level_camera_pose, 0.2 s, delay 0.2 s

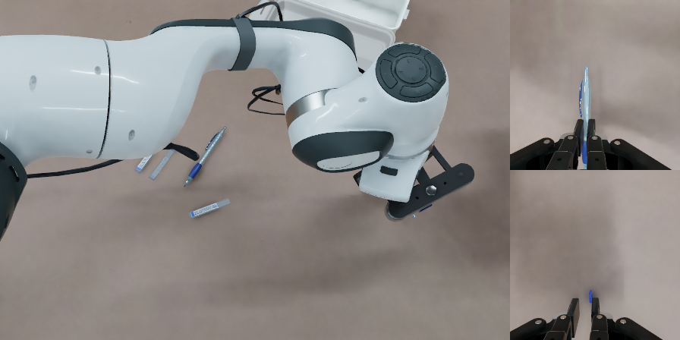R 530 765 430, -2 100 -1, -1 1 100, 17. L 234 763 348, 20 97 10, -88 23 -41, 8. Camera 799, 1 90 43, 100 -1 0
R633691357498600499499501600017 L558691337520597510412523459008

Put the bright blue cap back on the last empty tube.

R634695359500600500498500600017 L559694338521597511412524459005
